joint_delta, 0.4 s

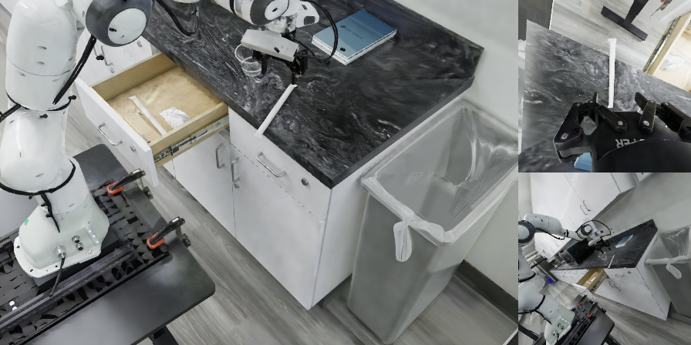R joints -28 21 30 -109 -12 127 -19, 619 -11 108, 0 0 -100, -42 91 0, 84. Camera -106 -845 1008, 40 51 -76, 79 -62 0

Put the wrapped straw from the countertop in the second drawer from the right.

R501523483446479576504460
